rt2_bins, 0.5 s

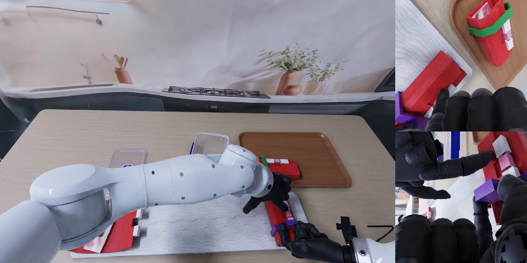R 306 -270 86, 69 -1 -72, 2 -100 3, 25, tips 6 -141 197, -2 -175 190, -10 -146 111, 0 -145 100, 18 -139 91. L 396 -207 88, 7 14 -99, 14 -98 -13, 92, tips -27 86 210, -17 204 208, -2 137 116, 12 137 103, 26 136 94. Camera 84 -9 698, 69 0 -72, -1 -100 0

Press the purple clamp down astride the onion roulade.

0 116 128 152 128 128 128 18 95 160 137 106 102 136 128 128 128 128 128 128 128 128 128 128 160 149 129 128 129 7 128 128 128 128 128 128 128 128 128 128 128 128 128 128 128
